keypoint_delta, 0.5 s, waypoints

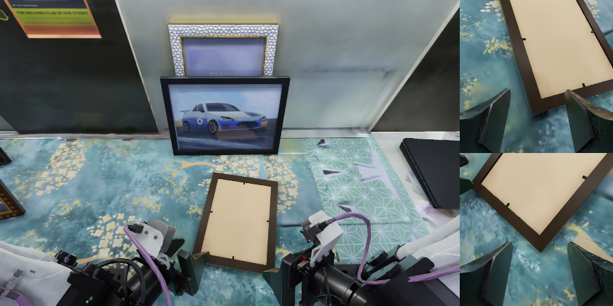R 107 493 107, -58 51 64, 81 30 50, 66. L -76 501 143, 50 29 81, 86 -23 -45, 66. Camera 548, 1 78 63, 100 -1 0

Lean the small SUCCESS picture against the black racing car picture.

R498522508496496502504498506 L498521507491495510496489504
